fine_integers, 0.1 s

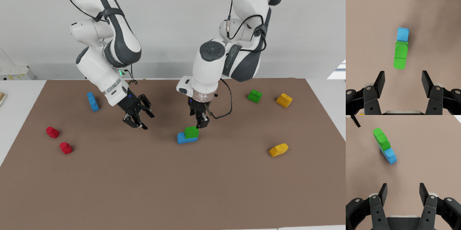R 561 -103 151, 25 57 -78, 91 -41 -1, 62. L 556 95 151, -2 -1 -100, -96 -29 2, 66. Camera 989 -29 791, -59 4 -81, 3 100 2
56054,-10257,15122,-22364,-14429,-7797,6201,55631,9502,15130,25104,-18661,-139,6608

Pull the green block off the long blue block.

56614,-9301,14327,-21593,-14722,-8078,6172,56478,8736,14058,24486,-19732,12,6593
